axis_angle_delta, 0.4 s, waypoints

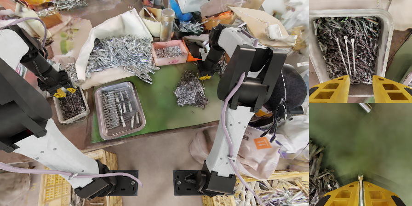R 465 -244 13, -1 1 -100, 2 -100 -1, 4. L 334 372 81, -5 -2 -100, 49 -87 -1, 27. Camera 56 7 550, 44 0 -90, 0 -100 0

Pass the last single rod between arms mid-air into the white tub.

right position: 0.4 0.5 5.2; rotation: 0.00 -1.00 0.01 4.9; gripper: 0.0
left position: 0.5 -12.4 2.7; rotation: -0.85 -0.47 -0.23 15.7; gripper: 2.8
